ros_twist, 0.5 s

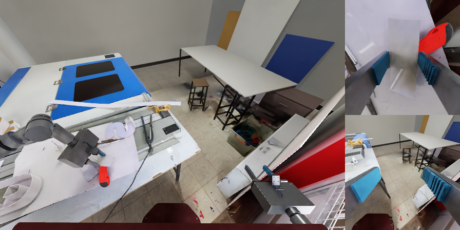R 267 -384 104, 93 1 -38, 0 -100 -1, 74. L 325 371 57, -1 -26 -97, -100 6 0, 49. Base. Camera 59 0 648, 71 0 -70, 0 -100 1

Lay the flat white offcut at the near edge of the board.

right_twist: {linear: {x: 0.000, y: 0.000, z: 0.000}, angular: {x: 0.00, y: 0.00, z: 0.00}}
right_gripper: {position: 0.074}
left_twist: {linear: {x: -0.135, y: 0.173, z: -0.005}, angular: {x: -0.02, y: -0.01, z: -0.19}}
left_gripper: {position: 0.006}
cmd_vel: {linear: {x: 0.000, y: 0.000}, angular: {z: 0.000}}
